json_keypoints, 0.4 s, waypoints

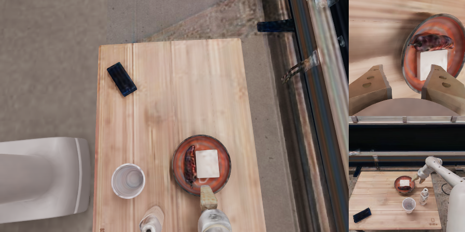R 677 -135 88, 2 42 -91, 4 90 42, 77. Camera 589 -23 810, 3 23 -97, 99 -10 0
{"arm": {"points": [674.8, -186.3, 197.2, 675.0, -179.2, 68.0, 678.9, -91.7, 108.9]}}

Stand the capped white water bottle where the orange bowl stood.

{"arm": {"points": [674.0, -193.0, 212.4, 674.0, -198.9, 77.2, 679.1, -85.6, 130.2]}}
